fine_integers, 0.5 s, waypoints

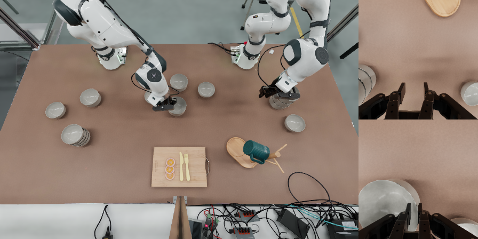R 411 -69 72, -3 13 -99, 3 -99 -13, 17. L 400 508 192, -3 -18 -98, 3 -98 18, 41. Camera 875 6 1047, -35 0 -94, 0 100 0
41127,-6925,7156,-30128,-533,350,1729,40022,50778,19166,29597,411,-427,4093

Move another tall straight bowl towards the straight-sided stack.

41959,-6427,6874,-30071,-417,143,0,40007,50858,19170,29630,395,-434,4101
